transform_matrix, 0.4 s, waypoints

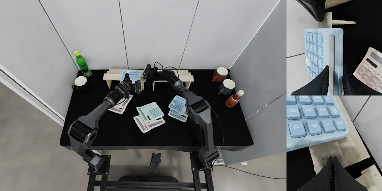R 505 16 131, 45 59 -67, 88 -43 21, 0. L 418 114 180, 66 -12 -74, -74 7 -67, 18. Camera -128 41 985, 50 -1 -87, -3 -100 -1
right matrix: 0.157 0.880 0.449 0.505 0.682 -0.425 0.595 0.016 0.714 0.213 -0.667 0.131; gripper: 0.000
left matrix: -0.138 -0.736 0.663 0.418 -0.990 0.075 -0.123 0.114 0.041 -0.673 -0.738 0.180; gripper: 0.018

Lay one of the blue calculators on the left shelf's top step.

right matrix: 0.175 0.890 0.421 0.501 0.702 -0.412 0.581 0.015 0.690 0.194 -0.697 0.117
left matrix: -0.146 -0.732 0.665 0.439 -0.988 0.077 -0.132 0.114 0.046 -0.677 -0.735 0.173; gripper: 0.000
